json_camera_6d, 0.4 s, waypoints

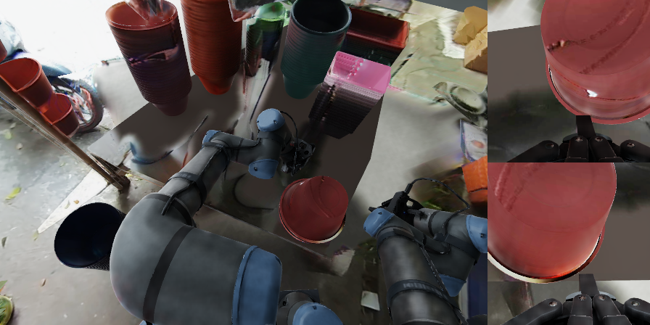R 466 171 776, -24 3 97, 56 -82 16, 0. L 215 17 853, 46 45 76, -54 82 -16, 0. Camera 1070, 2 -47 -88
{"right": {"position": [0.466, 0.171, 0.776], "rotation": [-0.796, -0.578, -0.176, 0.556, -0.815, 0.163], "gripper": 0.000}, "left": {"position": [0.215, 0.017, 0.853], "rotation": [0.700, 0.341, -0.628, -0.545, 0.823, -0.160], "gripper": 0.000}}

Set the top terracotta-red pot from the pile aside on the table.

{"right": {"position": [0.451, 0.203, 0.829], "rotation": [-0.799, -0.573, -0.179, 0.551, -0.819, 0.161], "gripper": 0.000}, "left": {"position": [0.208, 0.056, 0.902], "rotation": [0.699, 0.341, -0.628, -0.545, 0.823, -0.160], "gripper": 0.000}}
